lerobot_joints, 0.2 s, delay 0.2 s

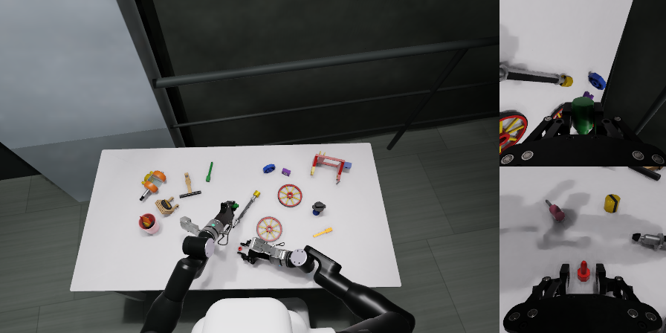R joints 15 40 -55 -102 23 13 17, 339 9 22, 33 80 -50, 92 -38 1, 29. L joints -9 19 25 -116 -121 -22 58, 474 40 134, 71 -39 -59, 66 10 74, 20. Camera 50 -2 1277, 46 -3 -89, -6 -100 0
{"right_j1.pos": 14.7, "right_j2.pos": 40.2, "right_j3.pos": -55.5, "right_j4.pos": -101.9, "right_j5.pos": 23.1, "right_j6.pos": 12.5, "right_j7.pos": 17.1, "right_grip.pos": 43, "left_j1.pos": -9.1, "left_j2.pos": 19.1, "left_j3.pos": 25.3, "left_j4.pos": -115.5, "left_j5.pos": -121.1, "left_j6.pos": -22.2, "left_j7.pos": 57.7, "left_grip.pos": 30}

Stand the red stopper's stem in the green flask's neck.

{"right_j1.pos": 15.6, "right_j2.pos": 37.9, "right_j3.pos": -56.2, "right_j4.pos": -99.8, "right_j5.pos": 22.3, "right_j6.pos": 12.8, "right_j7.pos": 16.9, "right_grip.pos": 36, "left_j1.pos": -9.1, "left_j2.pos": 19.1, "left_j3.pos": 25.3, "left_j4.pos": -115.5, "left_j5.pos": -121.1, "left_j6.pos": -22.2, "left_j7.pos": 57.7, "left_grip.pos": 6}
